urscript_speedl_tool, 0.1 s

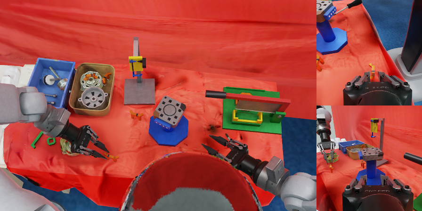R 150 981 391, -70 33 63, 67 0 75, 35. L -168 1061 379, 64 74 -21, -31 0 -95, 21. Camera 1107, 0 89 46, 100 0 0

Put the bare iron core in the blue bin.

speedl(in_tool([0.000, 0.000, 0.000, 0.00, 0.00, 0.00]), a=5) # right
rq_move(170) # right
speedl(in_tool([0.100, -0.006, -0.155, 0.03, -0.02, 0.03]), a=5) # left
rq_move(173) # left
